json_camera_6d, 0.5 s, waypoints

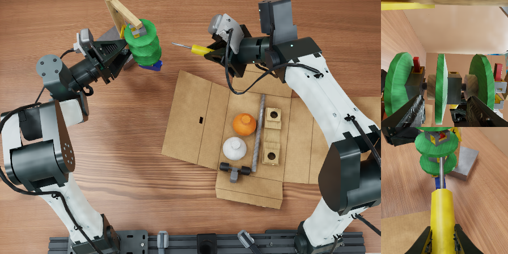R 48 -177 779, -79 -10 61, 33 -90 29, 20. L -167 -198 823, 82 -56 15, -4 -33 -94, 31. Camera 890, -5 -32 -95
{"right": {"position": [0.048, -0.177, 0.779], "rotation": [-0.519, -0.430, -0.739, 0.335, -0.897, 0.288], "gripper": 0.020}, "left": {"position": [-0.167, -0.198, 0.823], "rotation": [-0.576, -0.765, 0.290, -0.043, -0.325, -0.945], "gripper": 0.031}}

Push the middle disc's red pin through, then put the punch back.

{"right": {"position": [0.048, -0.177, 0.779], "rotation": [-0.519, -0.431, -0.738, 0.335, -0.897, 0.288], "gripper": 0.000}, "left": {"position": [-0.148, -0.196, 0.823], "rotation": [-0.538, -0.789, 0.297, -0.043, -0.326, -0.944], "gripper": 0.031}}
